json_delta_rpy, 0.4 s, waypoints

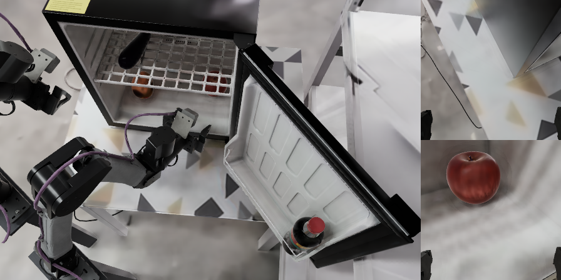R 520 -153 110, 95 13 -27, 13 -99 -2, 89. L 289 117 283, 57 17 -80, 15 -98 -10, 90. Camera 184 -496 960, 34 28 -90, 64 -77 0

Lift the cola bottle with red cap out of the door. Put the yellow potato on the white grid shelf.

{"right": {"position": {"x": -93.0, "y": -89.4, "z": 87.4}, "rotation": {"roll": -0.3, "pitch": 1.7, "yaw": -12.5}, "grip": 1.00}, "left": {"position": {"x": 32.0, "y": -58.7, "z": -39.6}, "rotation": {"roll": 4.5, "pitch": -13.2, "yaw": 14.0}}}
